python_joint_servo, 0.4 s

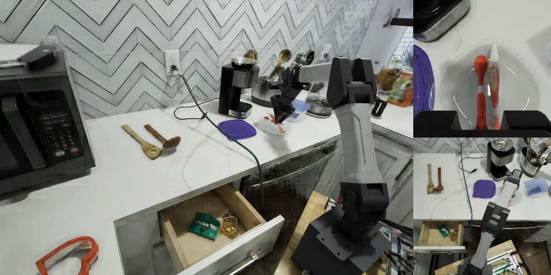R joints -25 132 114 -46 -5 -10, 469 -212 53, 44 -10 -89, -25 -97 -1, 13. Camera -73 503 474, 72 -44 -53, -49 -87 5
arm.servo_j([-0.442, 2.295, 1.984, -0.804, -0.095, -0.168])
arm.gripper.move(0.013)

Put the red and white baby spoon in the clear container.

arm.servo_j([-0.454, 2.197, 1.726, -0.508, -0.103, -0.144])
arm.gripper.move(0.000)
